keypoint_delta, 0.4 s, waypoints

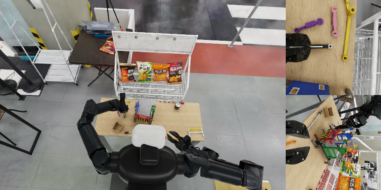R 235 1216 388, -57 43 70, 78 0 63, 23. L -138 1379 653, 0 96 27, 100 0 1, 4. Camera 1408, 2 85 52, 100 -3 0

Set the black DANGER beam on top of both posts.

R500500500496500497503500503 L508440513503501497512501501
